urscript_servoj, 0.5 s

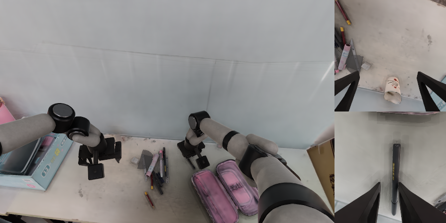R joints -49 13 -55 -56 -114 -67 -10, 497 -94 16, 8 4 -100, -45 89 0, 27. L joints -74 62 -79 -100 -33 -46 -56, 372 220 171, 0 -1 -100, -18 98 -1, 89. Camera -4 -13 792, 71 2 -70, 1 -100 -2
servoj([-0.8616, 0.2304, -0.9625, -0.9803, -1.9979, -1.1614, -0.1825]) # right
rq_move(177) # right
servoj([-1.2854, 1.0891, -1.3703, -1.7486, -0.5779, -0.8006, -0.9766]) # left
rq_move(2) # left

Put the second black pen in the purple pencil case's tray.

servoj([-0.8872, 0.1996, -1.0195, -0.9069, -2.0006, -1.1131, -0.1241]) # right
